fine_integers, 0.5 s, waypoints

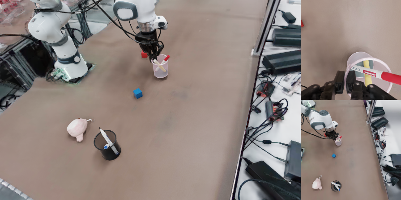R 475 140 106, 3 2 -100, 100 -9 3, 3. Camera 902 -625 751, -36 57 -74, 90 43 -11
47500,14038,10588,23160,21188,594,312

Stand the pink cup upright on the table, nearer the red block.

46398,16149,9657,23067,20797,531,25
